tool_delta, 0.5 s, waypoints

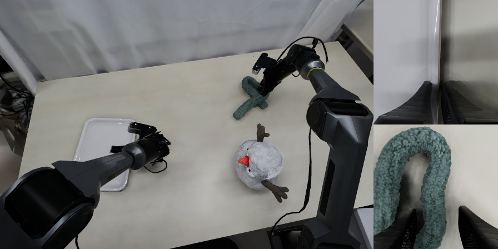R 313 636 520, -12 95 28, 53 -18 83, 39. L -189 649 215, -50 85 16, 86 51 -4, 10. Camera 668, 0 88 47, 100 0 0

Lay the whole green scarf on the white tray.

R502497513500500499499 L494479508502490483490
